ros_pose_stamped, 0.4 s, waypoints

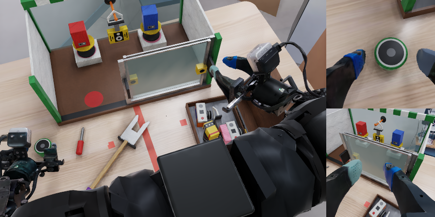R 267 -174 280, 89 40 -21, 41 -91 0, 32. L 333 275 42, 74 -22 -63, -29 -96 -1, 65. Camera -51 66 787, 45 -16 -88, -34 -94 0
right_pose: {position: {x: 0.2674, y: -0.1738, z: 0.2798}, orientation: {x: -0.760, y: -0.163, z: -0.615, w: 0.132}}
right_gripper: {position: 0.0317}
left_pose: {position: {x: 0.3329, y: 0.2754, z: 0.0420}, orientation: {x: 0.894, y: -0.133, z: 0.424, w: 0.058}}
left_gripper: {position: 0.0651}

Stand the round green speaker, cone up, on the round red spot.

right_pose: {position: {x: 0.2674, y: -0.1738, z: 0.2797}, orientation: {x: -0.760, y: -0.164, z: -0.615, w: 0.132}}
right_gripper: {position: 0.0323}
left_pose: {position: {x: 0.3397, y: 0.2732, z: 0.0251}, orientation: {x: 0.896, y: -0.137, z: 0.418, w: 0.058}}
left_gripper: {position: 0.0655}
